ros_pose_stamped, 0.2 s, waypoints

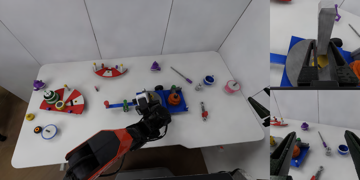R 250 -366 289, 93 36 0, 36 -93 -1, 70. L 368 -24 115, 96 -5 -27, 6 -93 36, 14. Camera 73 61 688, 51 -5 -86, -9 -100 0
right_pose: {position: {x: 0.2501, y: -0.3661, z: 0.2894}, orientation: {x: -0.695, y: -0.124, z: -0.696, w: 0.132}}
right_gripper: {position: 0.0697}
left_pose: {position: {x: 0.3680, y: -0.0244, z: 0.1146}, orientation: {x: 0.785, y: 0.133, z: 0.591, w: 0.129}}
left_gripper: {position: 0.0138}

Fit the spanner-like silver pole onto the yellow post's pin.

right_pose: {position: {x: 0.2501, y: -0.3662, z: 0.2894}, orientation: {x: -0.695, y: -0.123, z: -0.696, w: 0.132}}
right_gripper: {position: 0.0701}
left_pose: {position: {x: 0.3692, y: -0.0340, z: 0.1177}, orientation: {x: 0.792, y: 0.084, z: 0.602, w: 0.057}}
left_gripper: {position: 0.0000}
